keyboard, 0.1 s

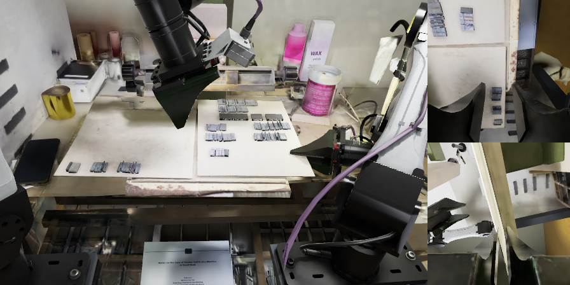R 192 414 527, -93 14 34, 6 97 -22, 9. L -40 289 465, 39 92 -5, 0 -6 -100, 36. Camera 416, 3 60 80, 100 -4 0

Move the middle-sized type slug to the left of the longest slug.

R> s4 x9 L> d8 f3 w2 x1
